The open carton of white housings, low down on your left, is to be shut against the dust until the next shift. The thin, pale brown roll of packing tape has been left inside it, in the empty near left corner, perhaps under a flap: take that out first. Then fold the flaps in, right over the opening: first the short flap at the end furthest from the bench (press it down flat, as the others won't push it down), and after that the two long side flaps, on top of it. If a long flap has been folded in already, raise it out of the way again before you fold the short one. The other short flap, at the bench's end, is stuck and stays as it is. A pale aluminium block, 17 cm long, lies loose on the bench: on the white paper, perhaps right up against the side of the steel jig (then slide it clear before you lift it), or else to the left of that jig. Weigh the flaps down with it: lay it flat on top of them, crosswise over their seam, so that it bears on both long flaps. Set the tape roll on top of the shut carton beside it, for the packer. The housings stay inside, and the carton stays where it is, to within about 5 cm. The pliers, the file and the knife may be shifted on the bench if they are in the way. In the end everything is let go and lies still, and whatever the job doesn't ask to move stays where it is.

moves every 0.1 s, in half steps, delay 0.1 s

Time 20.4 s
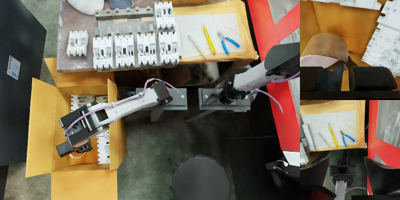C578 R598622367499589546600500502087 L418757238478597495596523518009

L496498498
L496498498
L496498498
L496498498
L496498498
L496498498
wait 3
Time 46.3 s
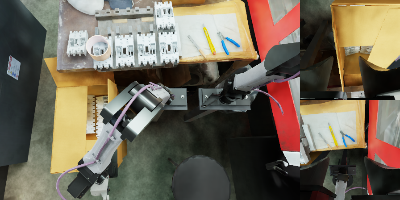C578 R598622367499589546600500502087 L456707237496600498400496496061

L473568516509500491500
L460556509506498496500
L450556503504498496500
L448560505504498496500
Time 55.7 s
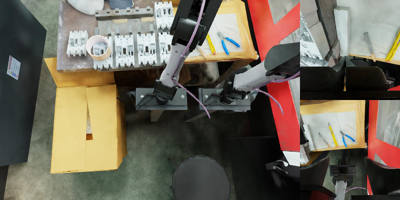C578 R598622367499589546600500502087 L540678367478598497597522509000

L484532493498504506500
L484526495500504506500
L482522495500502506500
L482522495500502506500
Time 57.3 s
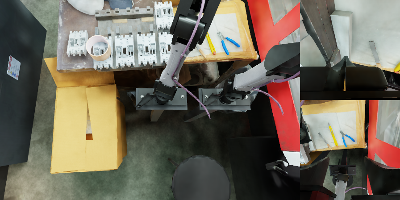C578 R598622367499589546600500502087 L537686366475597497597525507000

hold
hold
L494508496
L490520495
L489524493
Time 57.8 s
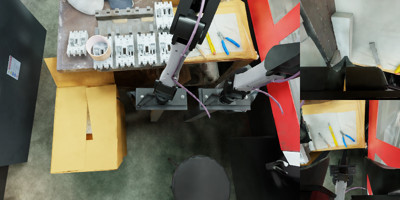C578 R598622367499589546600500502087 L536688366475597497596525507000

L494520496
L498514500
L500518500
L510518499
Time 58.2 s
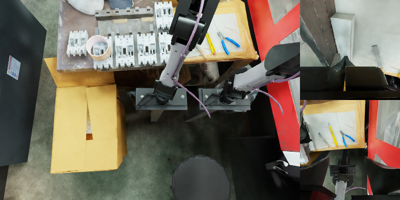C578 R598622367499589546600500502087 L535689366475597497597525507000

L520518501
L530518502
L536518504
L546518505
L555518506498496496500
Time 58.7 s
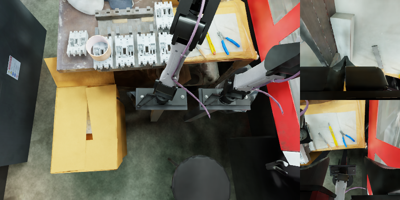C578 R598622367499589546600500502087 L536689366471596498595530505000

L563518506499494492500
L569518506499492490500
L562516502499492488500
L554516500497492488500
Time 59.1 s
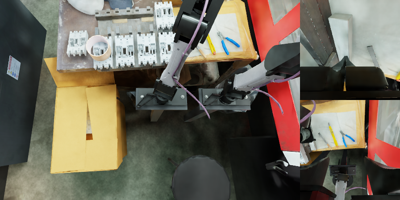C578 R598622367499589546600500502087 L539689367469595499595531505000

L542502499497494486500
L532486498497494488500
L528482500503496482518
L525478508511498479518
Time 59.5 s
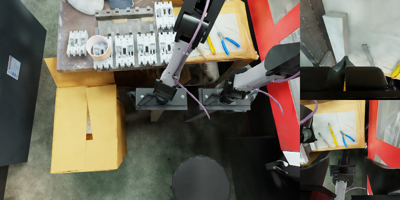C578 R598622367499589546600500502087 L541689366472596497596528506004

L520472507515498477531
L514468503517500477519
L508470501517500477528
L506474502515502477519
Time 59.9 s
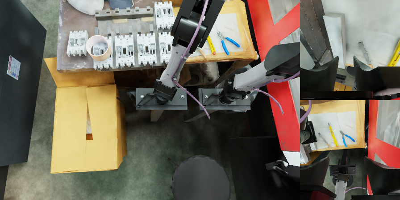C578 R598622367499589546600500502087 L542686368481598507598518510043

L508480497509502481511
L510486497503502486500
L512492495499502490500
L512494497499502492500
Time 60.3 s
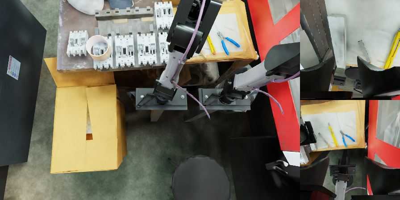C578 R598622367499589546600500502087 L542684368486598511599513510054

L512494497499502492500
L512494497501502492500
L510494499502500494500
L506494500
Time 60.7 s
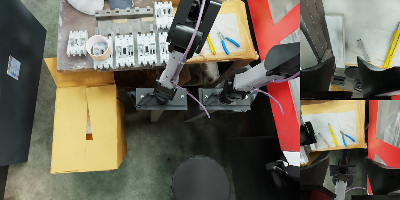C578 R598622367499589546600500502087 L543684368488599511599511509054

L504496500
hold
hold
hold
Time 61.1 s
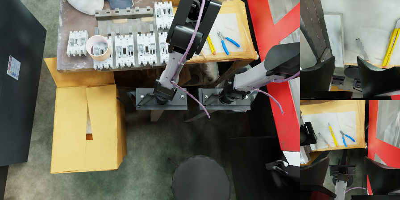C578 R598622367499589546600500502087 L543684368489599511599510509054

hold
hold
L486504497492500507479
L474508494483498513479
L462512495477498518467
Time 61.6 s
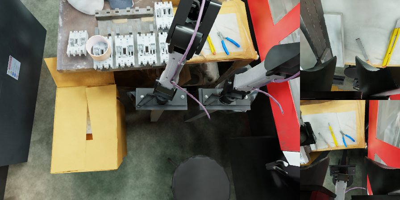C578 R598622367499589546600500502087 L542683366488599507599512509034

L458518503477498520479
L466522508485500517476
L479522511493500513487
L487522513499502508500
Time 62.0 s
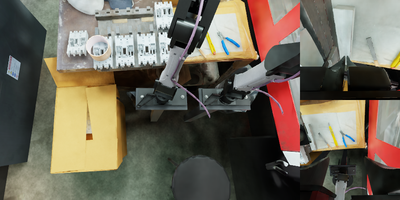C578 R598622367499589546600500502087 L538686365482598497598518510000

L489524513499502508500
L489530511499502508500
L488536505497502508500
L488534501495502508500
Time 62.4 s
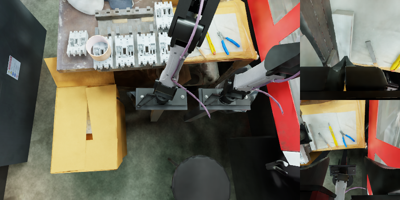C578 R598622367499589546600500502087 L538688367482598500598518510000

L488532495493500509500
L502528496493500509500
L514524497493502509500
L524522500495500508500
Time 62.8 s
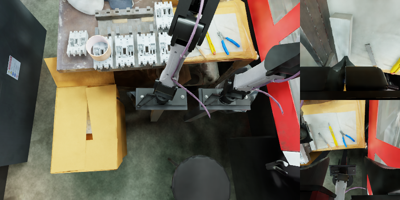C578 R598622367499589546600500502087 L538689366482598499598518510000

L534518504496500506500
L544518503
L550518505
L550518505
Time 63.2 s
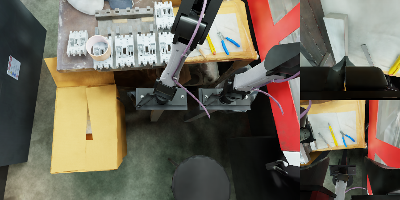C578 R598622367499589546600500502087 L543690367479598499597521508000

L549512509
L534510506
L522510503
L512506501
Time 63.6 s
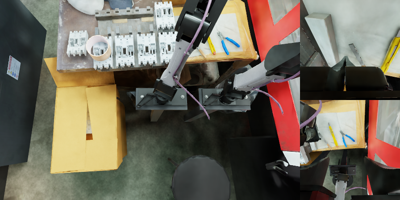C578 R598622367499589546600500502087 L548690368480598499598520509000

L510502501
L500490500
L490478501
L488476505504500498518
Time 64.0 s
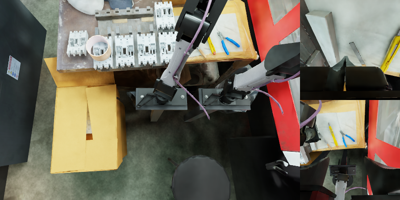C578 R598622367499589546600500502087 L547689366478598496597522509000

L491474513511502491518
L489474515517502489531
L484482507515502489519
L484488499513502489528
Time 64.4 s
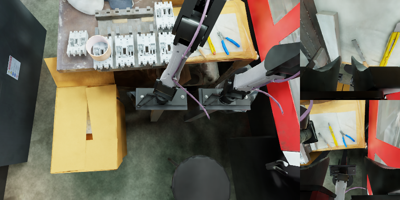C578 R598622367499589546600500502087 L546685368485599507598514511039

L484490499511502489519
L488494497506504494511
L492498499
L496506496
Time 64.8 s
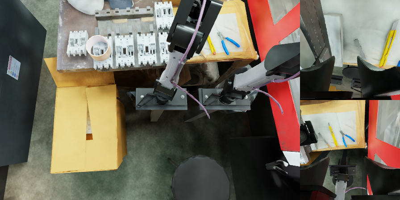C578 R598622367499589546600500502087 L544683368488599511599510511054

L496506498
L496506498
L496506498
L496506498
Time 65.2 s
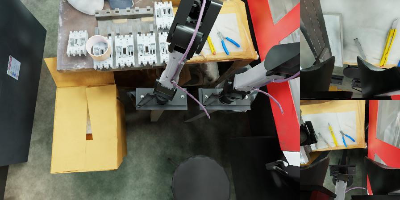C578 R598622367499589546600500502087 L544683368489599511599510510054

L498504498
hold
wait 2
L488510507494500506496
L481518513489500511500
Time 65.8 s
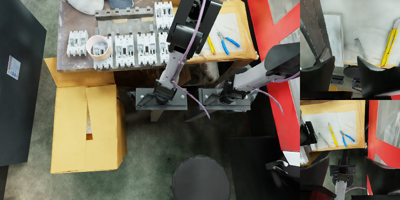C578 R598622367499589546600500502087 L543684368488599510599511510052

L475522518485500515500
L481514519491500513500
L483506521495502512494
L483502523495502512494
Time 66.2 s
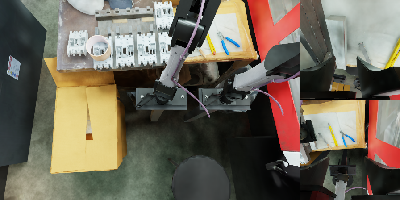C578 R598622367499589546600500502087 L541687369485599503598515509048

L481506523495502514500
L481508521495500514500
L479506519495500514500
L479506521495500514500
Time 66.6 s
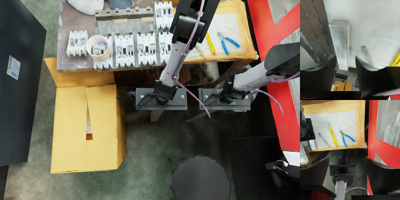C578 R598622367499589546600500502087 L539688370480598498598520508045

L483504519497502512500
L489502517499502510500
L493500516501502508500
L493500516501502508500
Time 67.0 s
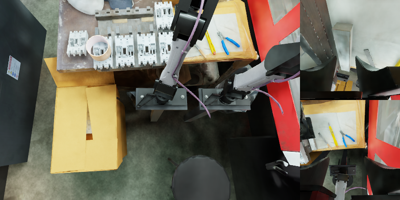C578 R598622367499589546600500502087 L538689371478598497597522508045

L493500516502502506500
L495500514502500506500
L495498512
L497498508
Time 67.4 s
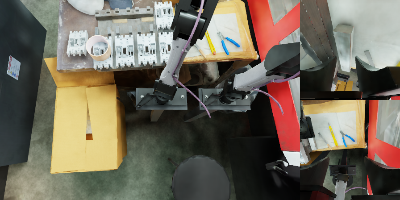C578 R598622367499589546600500502087 L538689372476597497597524508045

L498498504
hold
hold
hold
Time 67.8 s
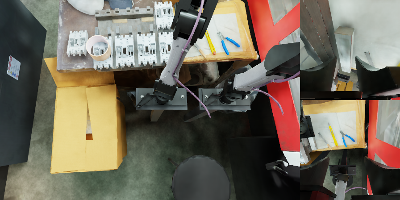C578 R598622367499589546600500502087 L537689373475597497597525508045

L500506500498500502500
L500512496496500502500
L498518494494500502500
L499520490492500501500
L499520490490500501500
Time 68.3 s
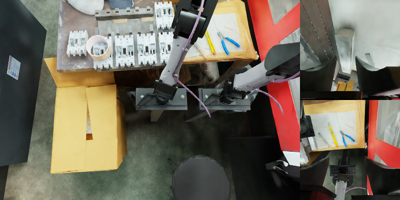C578 R598622367499589546600500502087 L537691372474596495596526507045

L499520490492500501500
L499516490494500500500
L499510490
L499508490
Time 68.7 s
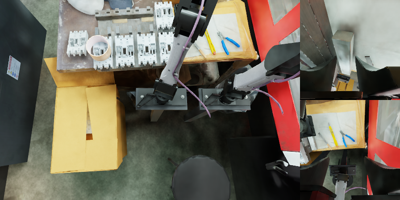C578 R598622367499589546600500502087 L537692372473596494596527507045

L499508490
L499508490
L499508490
L499508490
L499508490
L497506490
L497504490
L497504492
L498502496
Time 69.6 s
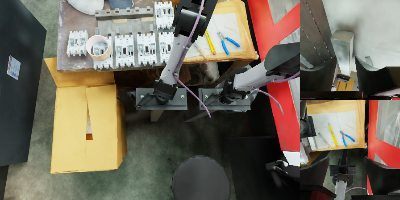C578 R598622367499589546600500502087 L537693372474596493596527506045

hold
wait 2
L500500498498500500492
L502500500498500502492
L514500501503500492494
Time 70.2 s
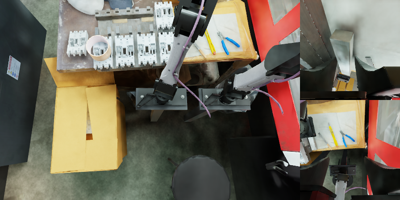C578 R598622367499589546600500502087 L536693371473596492596528506037

L530500504509500481500
L540500501512500471500
L546500503515498461500
L544498501510498463500
